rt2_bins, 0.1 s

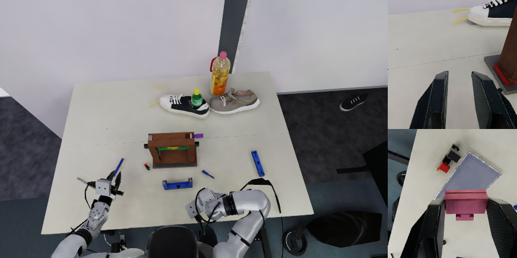R 200 -120 87, 6 -13 -99, 89 45 0, 34. L 320 252 151, 96 -20 -20, -21 -98 -3, 21. Camera 36 -40 1035, 47 -3 -88, -5 -100 1

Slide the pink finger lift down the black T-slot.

0 130 135 128 128 125 142 255 128 128 128 128 128 128 192
